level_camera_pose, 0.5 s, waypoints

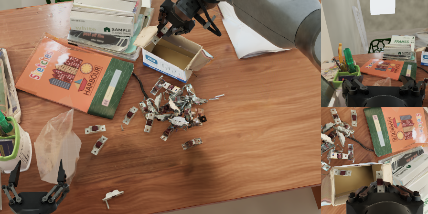R 2 879 610, -37 91 16, -76 -40 51, 16. L -263 860 257, -4 27 96, 100 4 4, 89. Camera 1006, 0 91 41, 100 0 0
R501720403463591516424460551016 L434715314496527596600504504089

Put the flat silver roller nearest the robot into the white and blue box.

R501734403462591516424460551000
